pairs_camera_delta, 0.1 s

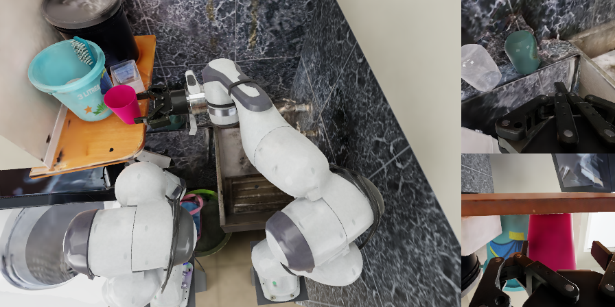R -291 -134 743, -99 15 -6, 16 86 -49, 88. L -285 -5 1086, 11 -54 83, 96 29 6, 1. Camera 1313, -1 -47 -88

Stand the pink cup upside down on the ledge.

R: position x=-16 y=-7 z=+5 rotation rx=+0.8 ry=-0.7 rz=-0.3 grip=-1 | L: position x=+0 y=+0 z=+0 rotation rx=+0.0 ry=-0.1 rz=+0.1 grip=-1
